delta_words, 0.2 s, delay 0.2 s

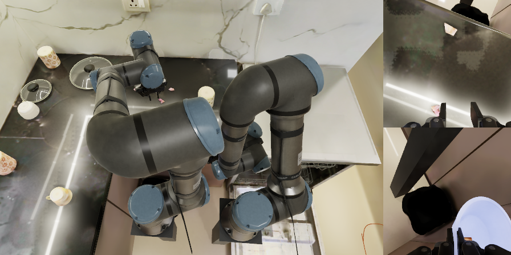R 61 1035 401, -62 77 -14, -73 -49 47, 7. L -165 827 630, 0 100 0, -94 0 -34, 33. Camera 977, 0 87 50, 100 -1 0

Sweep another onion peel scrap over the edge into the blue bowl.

R right 0 close 7 L left 15 down 103 away 101 ccw 21 open 1
